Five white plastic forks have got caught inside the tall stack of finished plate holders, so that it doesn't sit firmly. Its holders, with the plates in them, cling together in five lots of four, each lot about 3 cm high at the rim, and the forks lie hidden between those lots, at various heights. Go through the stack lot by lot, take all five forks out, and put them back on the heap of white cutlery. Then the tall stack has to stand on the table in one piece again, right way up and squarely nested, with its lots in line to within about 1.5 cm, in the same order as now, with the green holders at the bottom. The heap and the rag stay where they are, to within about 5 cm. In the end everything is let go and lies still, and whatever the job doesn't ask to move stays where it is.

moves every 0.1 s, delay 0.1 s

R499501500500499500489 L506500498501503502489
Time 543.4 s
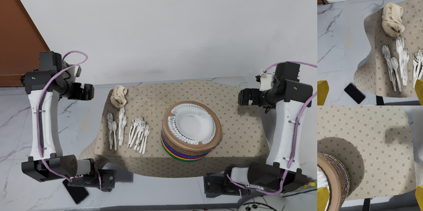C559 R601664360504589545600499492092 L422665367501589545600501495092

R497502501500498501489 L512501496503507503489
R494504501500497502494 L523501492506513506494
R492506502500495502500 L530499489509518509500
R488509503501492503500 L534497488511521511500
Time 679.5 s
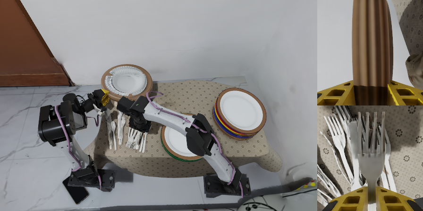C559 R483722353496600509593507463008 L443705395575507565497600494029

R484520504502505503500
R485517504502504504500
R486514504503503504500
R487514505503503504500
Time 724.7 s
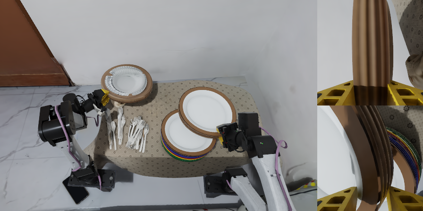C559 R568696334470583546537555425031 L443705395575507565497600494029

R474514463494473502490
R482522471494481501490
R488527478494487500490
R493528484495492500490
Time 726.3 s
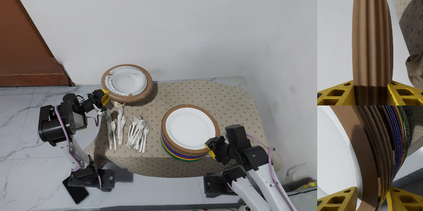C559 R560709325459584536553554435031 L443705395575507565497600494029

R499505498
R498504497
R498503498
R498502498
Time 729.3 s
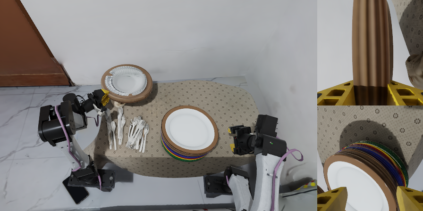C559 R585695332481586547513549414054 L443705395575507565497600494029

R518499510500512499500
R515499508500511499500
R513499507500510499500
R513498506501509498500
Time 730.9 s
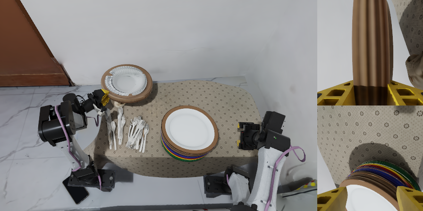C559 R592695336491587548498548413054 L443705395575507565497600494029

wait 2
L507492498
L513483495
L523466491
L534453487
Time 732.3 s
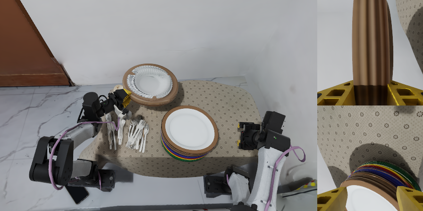C559 R593695336492587548497548413054 L475688381579510560494599491029

L530494490502493500490
L523492491503495499490
L519492490503494499490
L518492489503492498490
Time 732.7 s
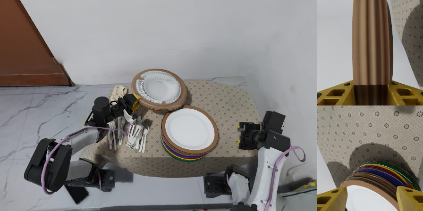C559 R593695336492587548497548413054 L485689375580513559492599490029

L524491485503492498490
L518489488504495498490
L515488488504494497490
L515488486504492497490
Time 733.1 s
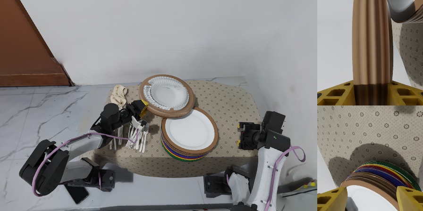C559 R593695336492587548497548413054 L495691367579515560489599489029

L521488481505492497490
L516486485505494496490
L513486487505493496490
L512485486505491495490
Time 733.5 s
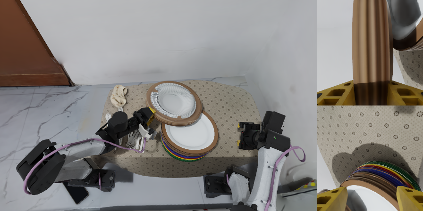C559 R593695336492587549497548413054 L502692359580517558487599490029

L517484481505491495490
L513483485504493494490
L512483486504492494490
L512484485504491493490
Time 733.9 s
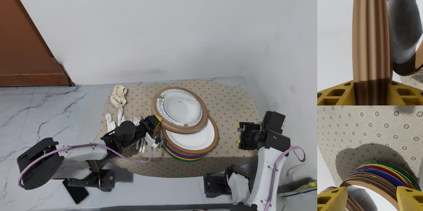C559 R593695336492587548497548413054 L509693349579517559485598491029

L517485480504490494490
L513484486503493493490
L513484488503493493490
L514484490502492493490
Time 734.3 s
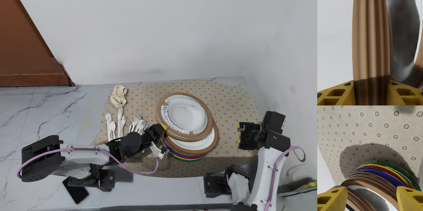C559 R593695336492587548497548413054 L514693341579517559485599493029

L515484489502492493490
L515483488501493493490
L512483491501494492490
L507481499501493492490
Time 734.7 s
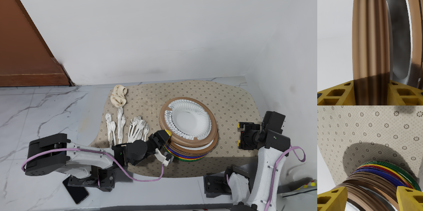C559 R593695336492587549497548413054 L519695333578518560482598494029

L505478502502493491490
L506477502502493491490
L508478499502494491490
L509478498501495491490
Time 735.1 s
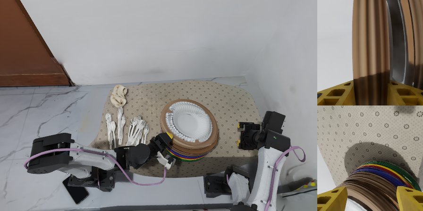C559 R593695336492587549497548413054 L520695332577518562482598494029

L508478498501495491490
L508478499501495490490
L507478500501495491490
L505478502501495490490
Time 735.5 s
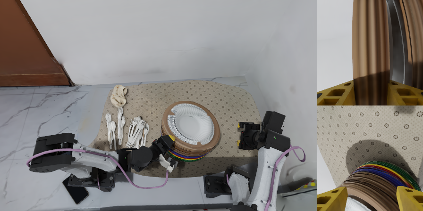C559 R593695336492587548497548413054 L522695330577518562482598494029

L504478503501495491490
L503478505501495491490
L503478505501495491490
L503478505501495491490
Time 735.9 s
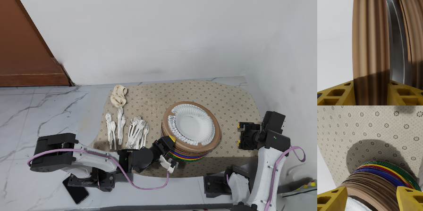C559 R593695336492587549497548413054 L522695330577517562482598494029

L503478505501495491490
L503480504501496491490
L502485503501497493490
L501491502501499495490
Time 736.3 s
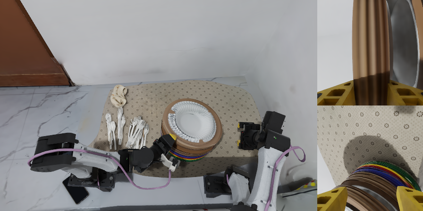C559 R593695336492587548497548413054 L523690331575512565489599494029

L500497500
hold
L500502499
L500503499
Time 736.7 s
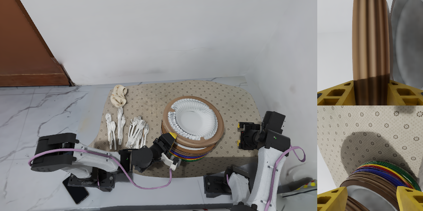C559 R593695336492587548497548413054 L523689331575509565492600494029

L500504499
L500504499
L500504499
L499503499
L499503499
L499503499
L499508497497500504490
L499513495495500506490
L499512495495500506490
L498511497495500505490
L498507498496499503490
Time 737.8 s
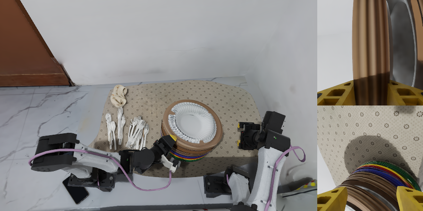C559 R593695336492587548497548413054 L523694329575517564485599492029

L499505498496499502490
L500502498497499501490
L499502499
L499505500
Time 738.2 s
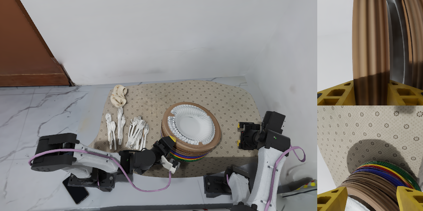C559 R593695336492587548497548413054 L522695329575519564484598490029

L499508500
L499509500
L499509500
L498508499
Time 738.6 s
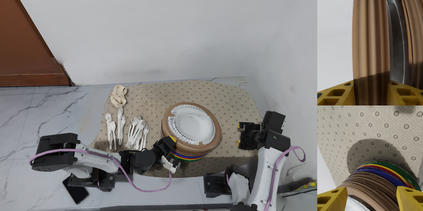C559 R593695336492587548497548413054 L523695329575518564485598490029

L497508499
L497508500
L497508500
L497508501
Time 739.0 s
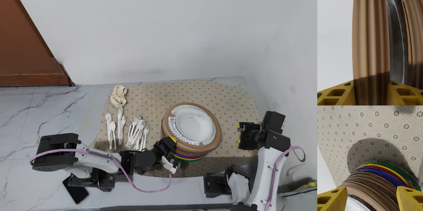C559 R593695336492587548497548413054 L523695329575518564485598489029

L497507501
L497507501
L497507501500499503490
L497507501500499503490
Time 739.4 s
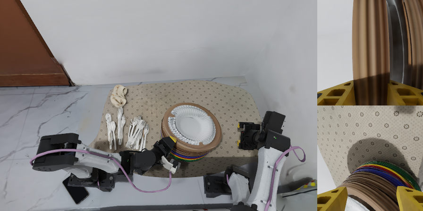C559 R593695336492587548497548413054 L523695329575518564486598488029

L497507501500499503490
L498506501500499503490
L498506501500499503490
L498506501500499503490
L498506501500499503490
L498506501500499503490
L498506501500499503490
L498506501500500503490
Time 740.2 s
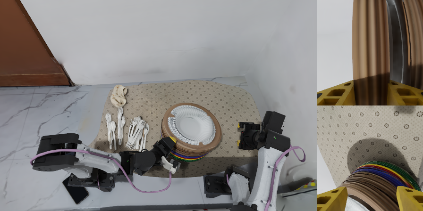C559 R593695336492587548497548413054 L523696328575519564486598488030

L498506501500500503490
L498506501
L498505500
L498505500
L499505499
L499505499
L499505499
L498505500
L498505500
L500504501494500509514
L501503501489500514511
L503501502484500518519
L505498502481501517509
L505498502479501516513
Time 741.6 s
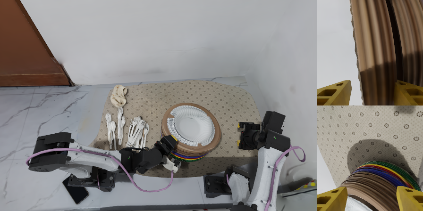C559 R593695336492587548497548413054 L523697329568538563468592479048

L504499500479501516508
L505499497479501514508
L505499495480501513505
L502498490485502507500
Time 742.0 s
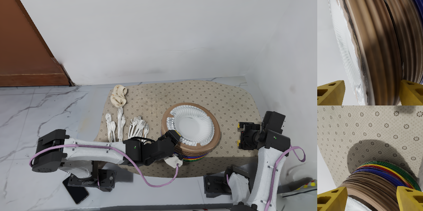C559 R593695336492587548497548413054 L522698331556561556450579463060

L499497487490502502500
L496493483494502497500
L498483481496502492500
L494470476498502487500
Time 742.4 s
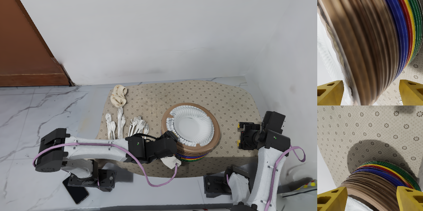C559 R593695336491587548497548413054 L516702328547571552441569458060

L491461474501502485500
L494462479502501484500
L499469486502499486500
L503477492501498488500
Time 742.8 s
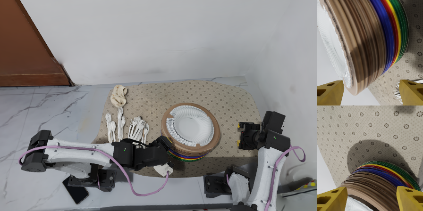C559 R593695336491587548497548413054 L510695321552567552444573461060

L505480494500499488500
L506479493500499487500
L507476493500500486500
L509476492500500486500
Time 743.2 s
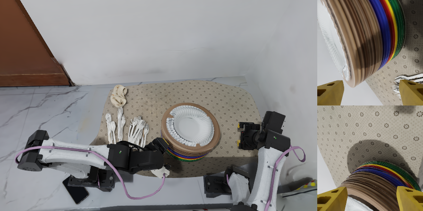C559 R593695336491587548497548413054 L507695319552566553445574462060

L509477494500500487500
L511479495499500488500
L512481496499500488500
L513481497498500488500
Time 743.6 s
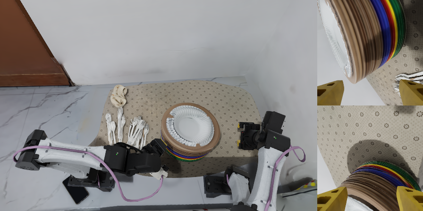C559 R593695336491587548497548413054 L506694319553565555445575463060

L514481496498500488500
L514481496498501488500
L515481497498501487500
L515481497498501488500
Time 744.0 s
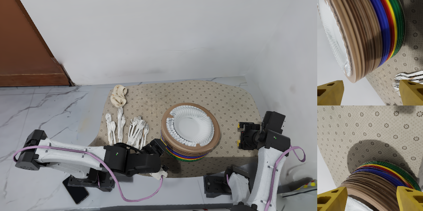C559 R593695336491587548497548413054 L506693319553564555447576463060

L514484497498501489500
L512489497498501492500
L509491497499501494500
L506494498499501497500
